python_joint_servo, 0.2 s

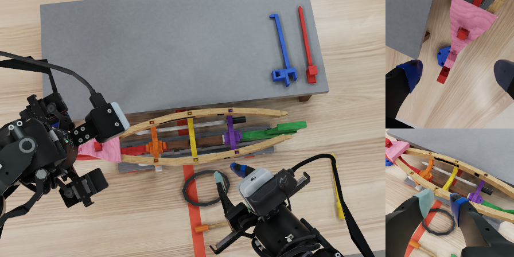R joints -14 41 -45 114 23 -22 2, 233 -48 168, 78 45 -43, 50 -87 -1, 21. L joints -50 -51 68 98 -46 -20 65, 299 169 154, 23 -6 -97, -91 -38 -19, 80. Camera 130 14 824, 26 -3 -97, -12 -99 0
right.servo_j([-0.242, 0.709, -0.778, 1.993, 0.401, -0.392, 0.038])
right.gripper.move(0.021)
left.servo_j([-0.868, -0.893, 1.193, 1.715, -0.808, -0.344, 1.131])
left.gripper.move(0.080)

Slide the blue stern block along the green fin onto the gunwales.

right.gripper.move(0.022)
left.servo_j([-0.759, -1.049, 1.151, 1.793, -0.785, -0.237, 0.945])
left.gripper.move(0.082)
